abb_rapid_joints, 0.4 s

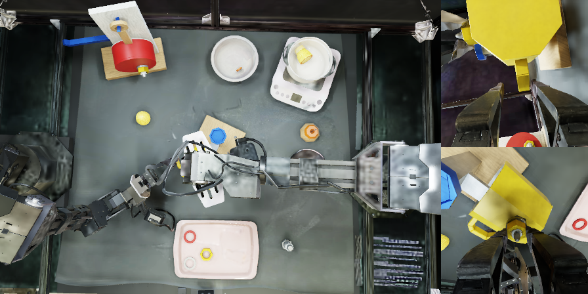R joints -2 26 -16 1 79 160, 8 20 134, -1 2 -100, -95 -32 0, 20. L joints -26 32 55 118 86 -82, 34 92 78, 58 -82 -4, 5 9 -99, 33. Camera 3 -17 860, 9 -1 -100, 3 -100 1
T_ROB_R: MoveAbsJ [-1.9,25.5,-16.3,0.7,78.6,160.4], vmax, fine, tool0;
T_ROB_R: g_MoveTo 20.2;
T_ROB_L: MoveAbsJ [-26.0,31.9,54.6,118.0,86.3,-82.0], vmax, fine, tool0;
T_ROB_L: g_MoveTo 33.4;

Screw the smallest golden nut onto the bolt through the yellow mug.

T_ROB_R: MoveAbsJ [-1.5,25.4,-15.8,0.1,78.2,173.3], vmax, fine, tool0;
T_ROB_R: g_MoveTo 0.0;
T_ROB_L: g_MoveTo 33.5;
